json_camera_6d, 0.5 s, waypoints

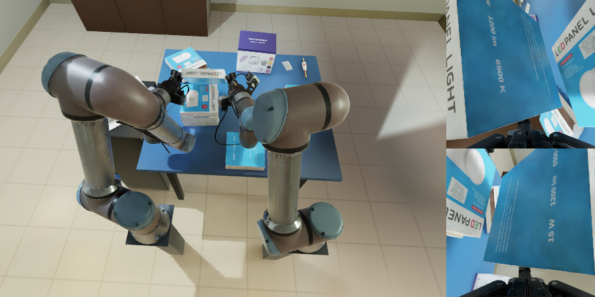R 24 -312 1045, -27 -70 67, -12 -66 -74, 0. L -181 -322 1048, 34 -66 67, -19 65 74, 0. Camera 986, 2 -49 -87
{"right": {"position": [0.024, -0.312, 1.045], "rotation": [-0.955, 0.281, -0.091, -0.124, -0.661, -0.740], "gripper": 0.000}, "left": {"position": [-0.181, -0.322, 1.048], "rotation": [0.923, 0.374, -0.094, -0.188, 0.648, 0.738], "gripper": 0.000}}

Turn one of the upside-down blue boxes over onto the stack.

{"right": {"position": [-0.009, -0.313, 1.070], "rotation": [-0.952, 0.296, -0.076, -0.140, -0.645, -0.751], "gripper": 0.000}, "left": {"position": [-0.210, -0.323, 1.072], "rotation": [0.918, 0.387, -0.082, -0.199, 0.630, 0.750], "gripper": 0.000}}
